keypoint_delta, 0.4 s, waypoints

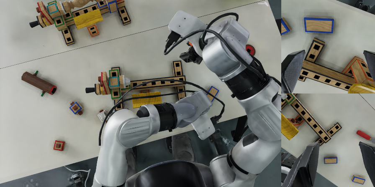R 123 569 213, -21 95 23, 56 -8 83, 50. L 136 729 63, 0 100 -2, -84 -2 -55, 81. Camera 834, 0 99 17, 100 0 0

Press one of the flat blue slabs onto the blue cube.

R500500500497500496503499504 L529547505496501505507499504
